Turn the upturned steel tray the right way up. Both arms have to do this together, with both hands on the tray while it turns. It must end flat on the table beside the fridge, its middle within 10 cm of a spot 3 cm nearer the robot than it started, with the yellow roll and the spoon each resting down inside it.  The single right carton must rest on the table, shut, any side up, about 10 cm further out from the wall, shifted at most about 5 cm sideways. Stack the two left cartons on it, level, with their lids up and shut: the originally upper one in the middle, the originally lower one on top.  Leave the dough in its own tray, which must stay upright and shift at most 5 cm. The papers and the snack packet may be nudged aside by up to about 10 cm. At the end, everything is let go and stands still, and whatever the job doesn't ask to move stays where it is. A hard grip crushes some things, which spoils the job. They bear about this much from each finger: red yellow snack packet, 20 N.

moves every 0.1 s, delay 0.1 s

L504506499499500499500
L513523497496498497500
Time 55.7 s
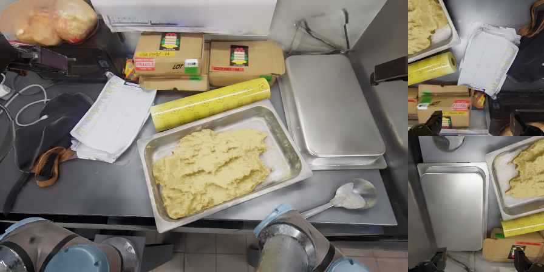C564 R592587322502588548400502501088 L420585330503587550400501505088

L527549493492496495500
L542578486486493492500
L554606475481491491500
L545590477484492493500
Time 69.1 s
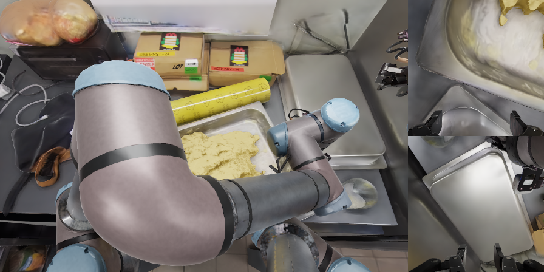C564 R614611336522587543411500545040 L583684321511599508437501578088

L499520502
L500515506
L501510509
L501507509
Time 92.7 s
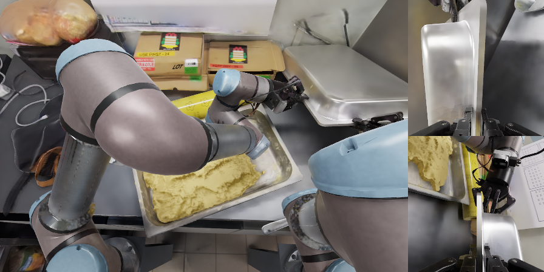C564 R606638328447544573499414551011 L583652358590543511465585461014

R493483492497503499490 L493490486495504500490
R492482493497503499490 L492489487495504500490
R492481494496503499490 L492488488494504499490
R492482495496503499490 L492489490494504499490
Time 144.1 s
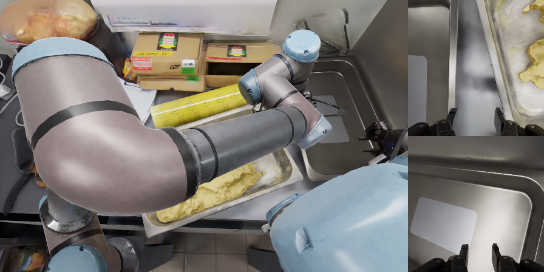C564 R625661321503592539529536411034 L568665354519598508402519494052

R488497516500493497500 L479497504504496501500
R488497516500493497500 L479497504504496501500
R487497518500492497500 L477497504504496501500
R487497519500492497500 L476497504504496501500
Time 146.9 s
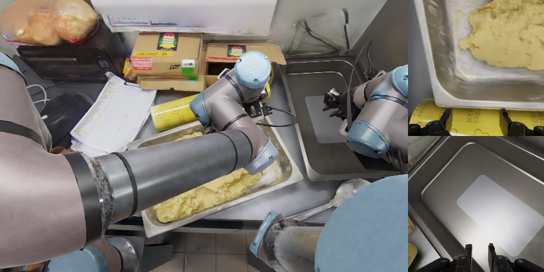C564 R603657349502593537569526433024 L531662359508593535404517477065

R487497518499492497500 L477498504504496501500
R486497519499492497500 L476497504505496501500
R489498515499493497500 L480498503504497501500
R489498515500493497492 L480497503504497501506
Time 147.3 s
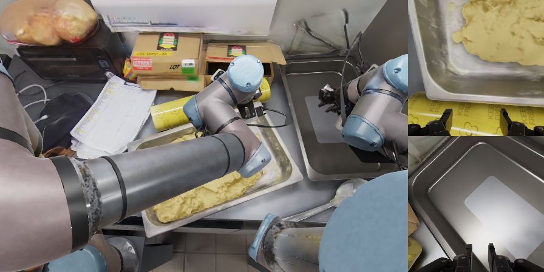C564 R600657353502593537574524437024 L526662360507592538405518474065

R488498516500493497492 L479498504504496501506
R487497517500493497492 L477497504504496501506
R486497519500492497490 L476497504505496501506
R486497520500492497500 L475497504505496501500
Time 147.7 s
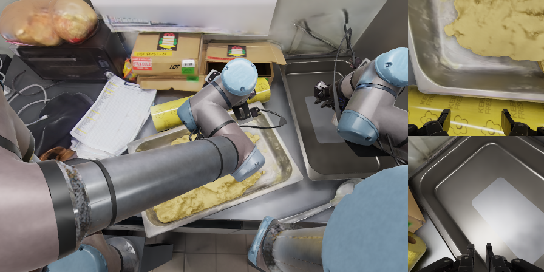C564 R597656357502593537578522441017 L521661360505591541406517472070

R486497520499491497500 L475498504505495501500
R488497516500493497500 L479498503504496500500
R488497516499493497500 L479498503504496500500
R488497516499493497500 L478498504504496500500
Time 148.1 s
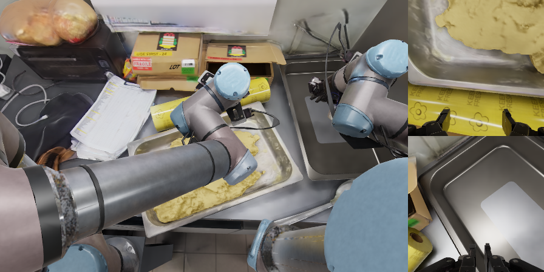C564 R593656362502593537582520447014 L516661361503589545406518470071

R487497517499492497500 L477498504504496501500
R486497519499492497500 L476497504505496501500
R489498515500493498500 L480498503504497501500
R488498515500493498500 L480498503504497501505
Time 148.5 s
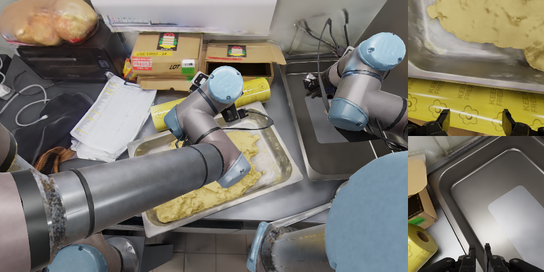C564 R590655365502593536586517452014 L511661362501588548407518467071

R488498516500493498500 L479498503504496501505
R487497517500493497500 L477498504504496501505
R486497519499492497500 L476497504505496501505
R489498515499494497500 L480498503504496500500
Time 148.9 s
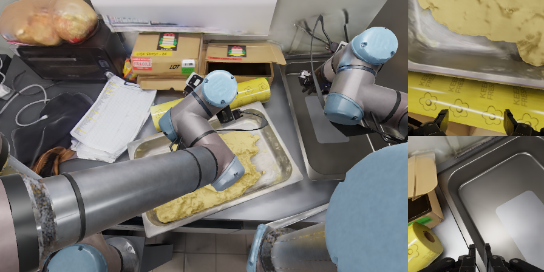C564 R587655369501593536589516457014 L506660362498586550408518465075

R488498515499493497495 L479498503504496500500
R488498516499493497495 L479498503504496500500
R487497517500492497495 L477497504504496501500
R486497518500492497490 L476497504505496501500
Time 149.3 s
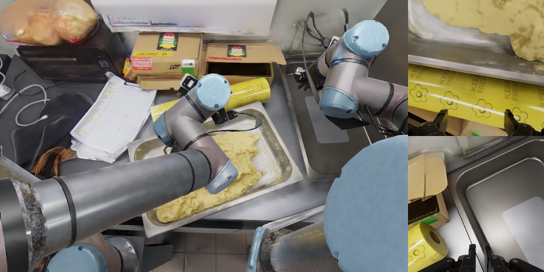C564 R584654373501593536591513462012 L501660363496585553409519463075

R489497515500493498500 L480498503504497501500
R488498515499493498500 L480498503504497501505
R488498516499493498500 L479498503504496501505
R487498517499492497500 L477498503504496501505
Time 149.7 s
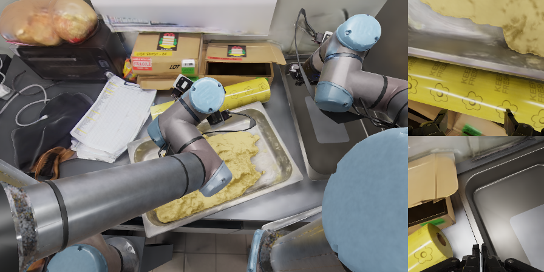C564 R581654377501593536594511468004 L496660364494583556410520461075

R486497518499492497500 L475497504505496501505
R489498515500493497500 L480498503504496500500
R488498515500493497500 L479498503504496500500
R488498516500493497496 L479498503504496500500
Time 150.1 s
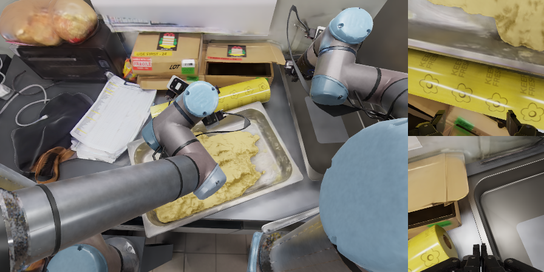C564 R578653381501594535596509473004 L491659364492581558411520459080

R487497517500493497514 L477498503504496501500
R486497519499492497500 L476497504504496501500
R489497515499494498500 L480498503504497501500
R488498516499493498500 L480498503504497501500
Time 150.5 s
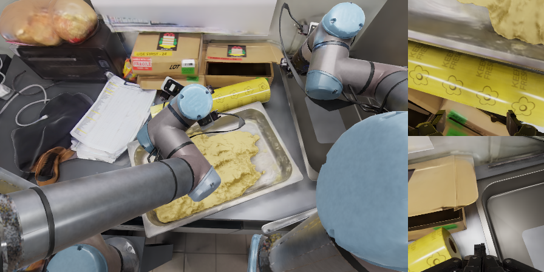C564 R575653385501594535598507479007 L486659365489579561412521457080

R488498516499493497490 L479498503504496501500
R487498517499492497485 L477498503504496501500
R486497518500492497485 L476497504505496501500
R489498515500493497485 L480498503504496501500
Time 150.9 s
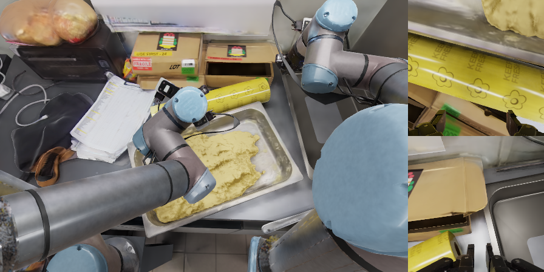C564 R572652389501594535599504485012 L481659366487577563413522455080

R488498515500494498494 L479498503504497500506
R488498516500494498500 L479498503504497500506
R486499517499494498500 L477498503504496500506
R486499518499494498500 L476498503504496501506
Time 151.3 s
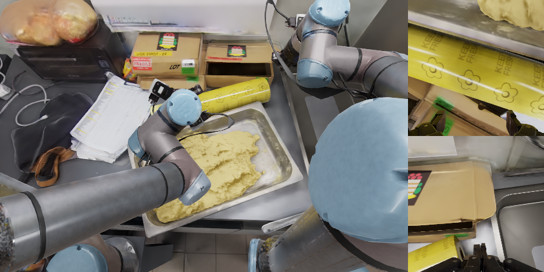C564 R569652392501594535599502490002 L476658366485575565414523454083

R488499515499495498500 L480499502503497501500
R488500515500496498500 L479500502503497501500
R487500515500497499500 L479501502502498501500
R486501516 L477501502502498500500
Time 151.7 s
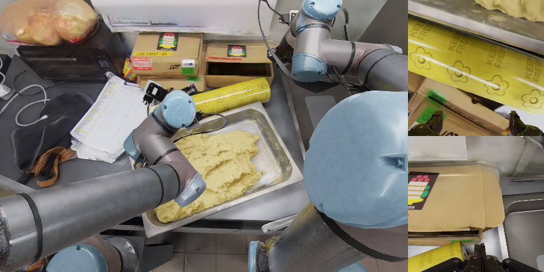C564 R566652396501594534600501494000 L471658367482573566416523452086

R485501517 L476502502502498500500
R484501518500498499499 L475502502502498500500
R484501519 L474502502502498500500
R487501515 L479501502
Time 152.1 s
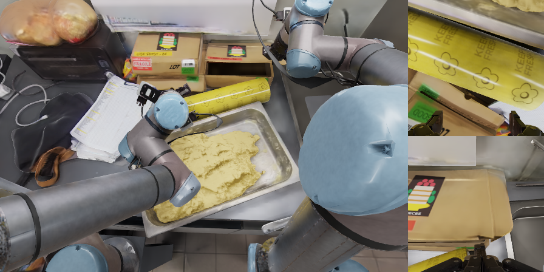C564 R562652400501594535600500496000 L466659367481572567416524451086

R487502515 L479502502
R487502515 L479503502
R486502516 L478504502
R485502517 L477506501
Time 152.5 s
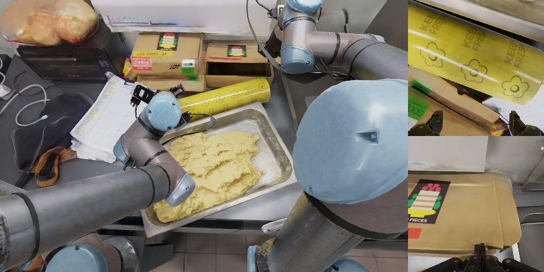C564 R559652404501594535600500497000 L461659368481571568417525450086

R484503518 L476507501
R483503518 L475507501
R486502515 L480505501
R487504514 L485504500
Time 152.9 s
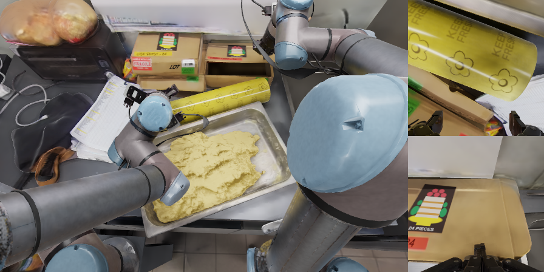C564 R556653408501594535600500497000 L456660368481571568417525450086

R487506514 L491502500
R490511511 L495502500
R493516508 L497501500
R496514505
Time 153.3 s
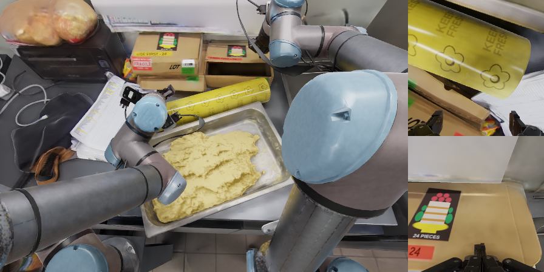C564 R552655411501594534600500497000 L453661368481571568417525450086

R498516502
R499518498
R499521495
R499523494
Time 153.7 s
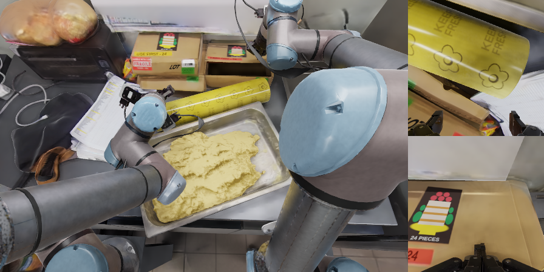C564 R551658412501594535600500497000 L452661368481571568417525450086

R500518494
R500509492
R500499489
R500492486
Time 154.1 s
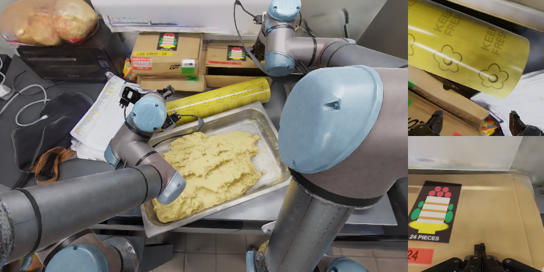C564 R551663410501594534600500497000 L452661368481571568417525450086

R500485484
R500487487
R500488485498498501514
R500489483497497502505
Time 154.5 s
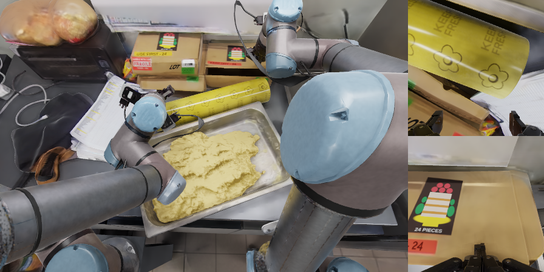C564 R551660407501594534600500497000 L452661368480571568417525450086

R500491486497497502505
R500495484494494505521
R500499482491492507510
R500501485491492507514
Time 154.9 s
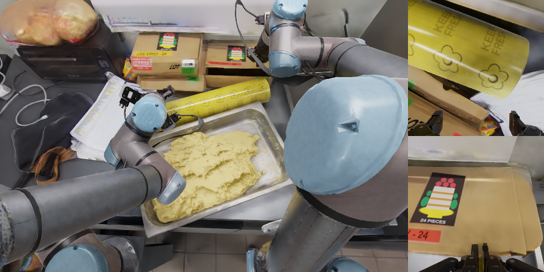C564 R551659404498595532600502500007 L452662368480571568417525450086

R501502484490491508532
R501502484490490508521
R501502485490490508516
R501502485490490508533
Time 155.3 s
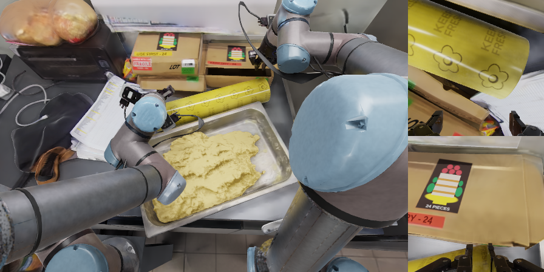C564 R551660399490597523599508507028 L452662368480571568417525450086

R501502485490491508521
R501503486490491508516
R501504487491492507517
R501503488492492507521
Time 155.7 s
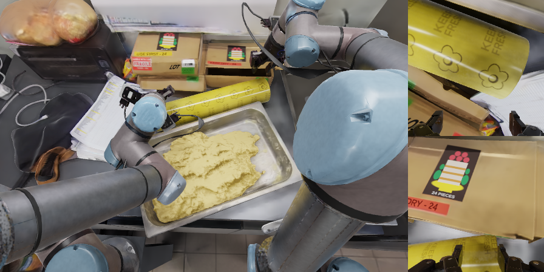C564 R551660396482598514598516514052 L452662368480571568417525450086

R501503489493493506517
R501502490493494506517
R501502491494494505517
R501502492494495505505
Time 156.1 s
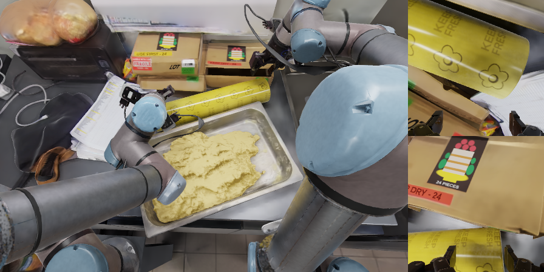C564 R551661393477597506596522519069 L452661368480571568417525450086

R501502493495495504500
R501502494496496504500
R501501495496497503516
R500501495496497503516
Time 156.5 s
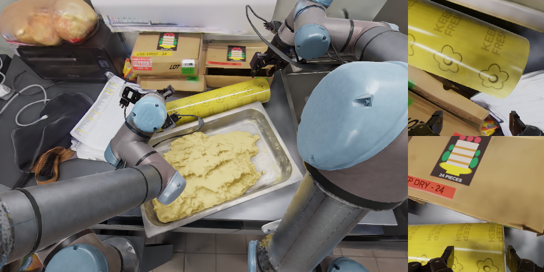C564 R551662391473596501594526522071 L452661368480571568417525450086

R500501496497497503516
R501501496497497503516
R501501496497497502505
R501501496497497502500
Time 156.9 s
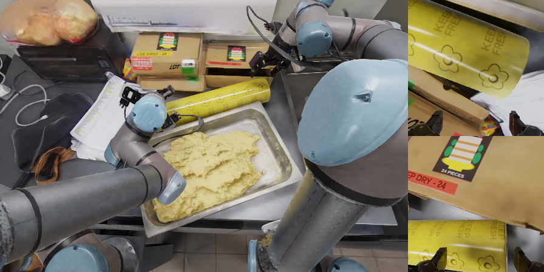C564 R551662390471596498593528523087 L452661368480571568417525450086

R501501496497497502500
R501501496497498502500
R501501496497498503500
R501501496497498503500
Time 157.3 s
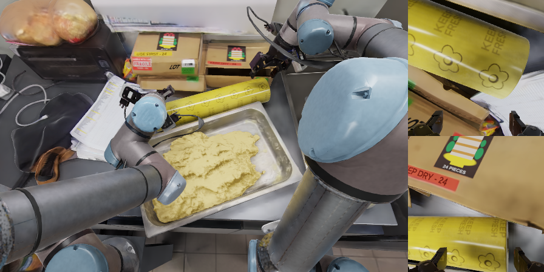C564 R551662389470595495592530525087 L452661368480571568417525450086

R501501496497497503500
R501501496497497502500
R501500497498498502500
hold
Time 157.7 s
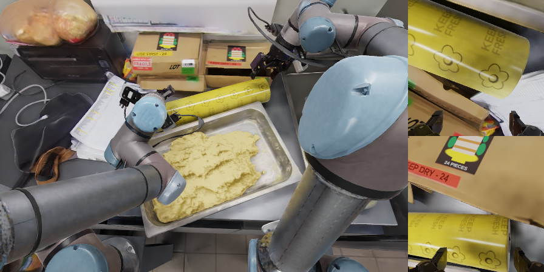C564 R551663388468594491591533526087 L452661368480571568417525450086

hold
hold
hold
hold
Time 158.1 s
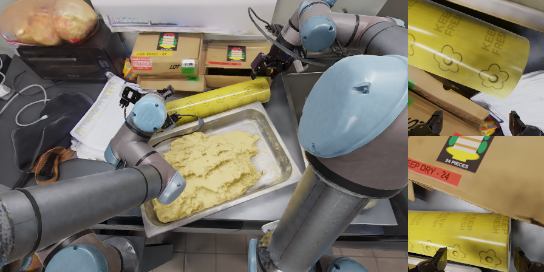C564 R551663387467594490590534527087 L452661368480571568417525450086

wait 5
R499505499 L500505500
R498509498 L501510500
R498509498 L501510500
R498512497 L500514499
R498513498 L500514499
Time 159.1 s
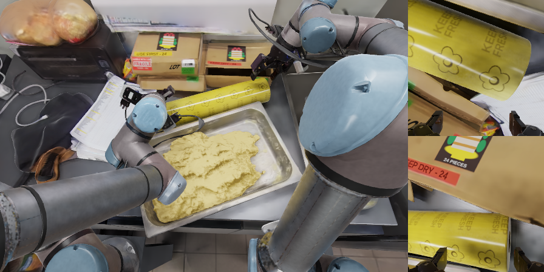C564 R551664387467594491590535526087 L452663368481571568417525450086

R498513498 L500514499
R498514499 L500514499
R498514499 L500514499
R499513499 L500514499
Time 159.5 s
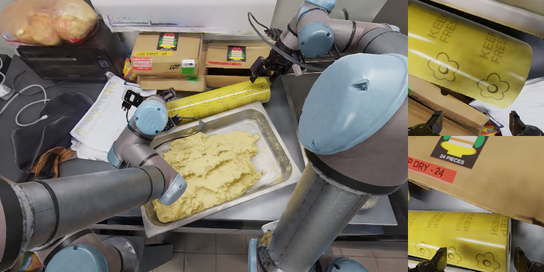C564 R551666387467594491590535526087 L453665368481571568417525450086

R499512499 L500512499
R499511499 L500511499
R499510499 L500510500
R499510500 L500510500
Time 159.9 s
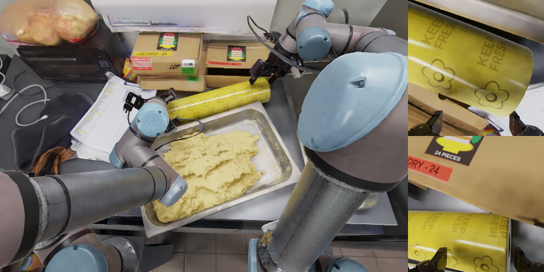C564 R551669387467594491590535526087 L453668368481571568417525450086

R499509500 L500509500
R498508500 L500509500
R498507499 L499508499
R498506499 L499507499
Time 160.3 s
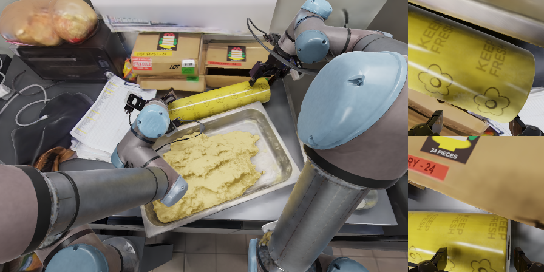C564 R551671387467594491590535526087 L453670369481571568417525450086

R497504499 L500505499
R497503499 L501504500
R496502499 L502503500
R496502498 L503502501
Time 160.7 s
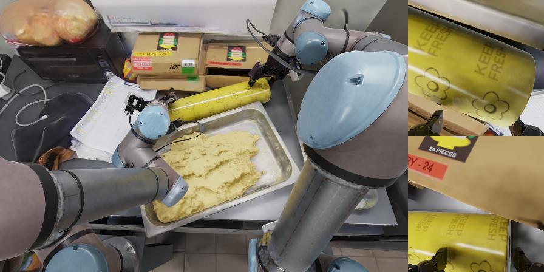C564 R551672387467594491590535526087 L453671368481571568417525450086

R495502498 L504502501
R495502498 L504502501
R495502498 L503502501
R495501498 L503502501
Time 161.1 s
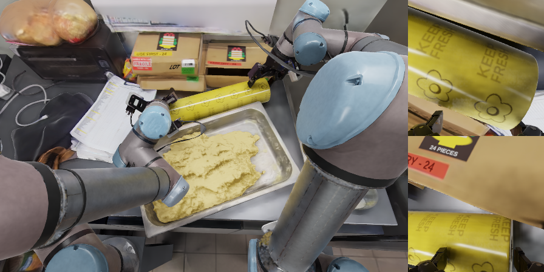C564 R550673387467594490590535526087 L454671369481571568417525450086

R495501499 L503501501
R495500499 L504501501
R495500499 L504501501
R495500498 L505501501
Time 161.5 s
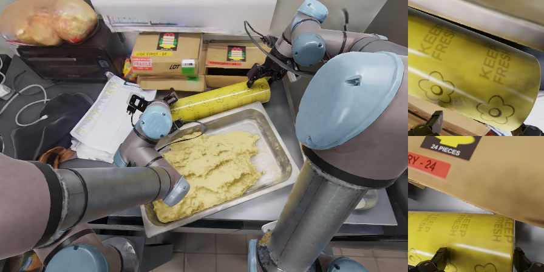C564 R549673387467594490590535526087 L454672369480571568417525450086

R496500498 L504501501
R496500498 L504501500
R496500498 L504501500
R496500498 L504501500
